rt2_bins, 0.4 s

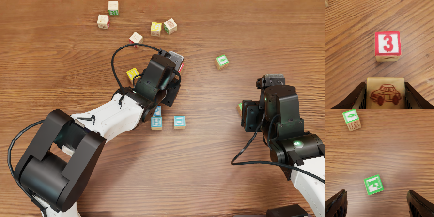R 297 -217 115, 64 0 -77, 1 -100 1, 61. L 397 2 44, 58 -30 -76, -47 -89 0, 30. Camera 33 25 893, 31 -1 -95, -2 -100 0

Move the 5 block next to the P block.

0 128 128 128 128 128 128 93 127 128 128 128 128 127 210
